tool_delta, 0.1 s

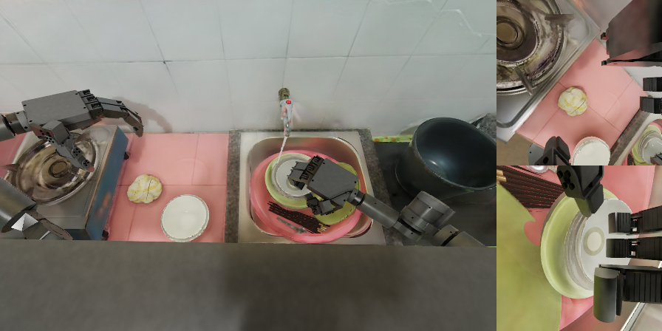R 160 688 293, -27 96 12, 40 22 -89, 18, tips -60 -76 128, -62 -99 124, -37 -114 122, -6 -90 64. L -368 489 330, 9 94 -34, 42 27 87, 123, tips -62 50 146, -92 188 127, -71 215 121, -11 105 32. Base. Head 0 60. Camera 700, -2 87 48, 100 2 0

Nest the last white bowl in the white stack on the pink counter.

R502503508500500500502r500500500 L500500500500500500501t500500500i500500500m500500500r500500500 B500500500 E500499
